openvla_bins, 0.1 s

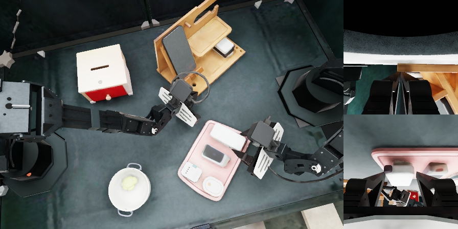R 200 83 623, -58 -12 81, -52 82 -25, 53. L 78 -67 697, 68 -49 54, -70 -66 27, 0. Camera 665, -5 -32 -95

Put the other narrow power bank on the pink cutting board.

127 125 117 126 128 129 255 128 128 129 127 128 128 0
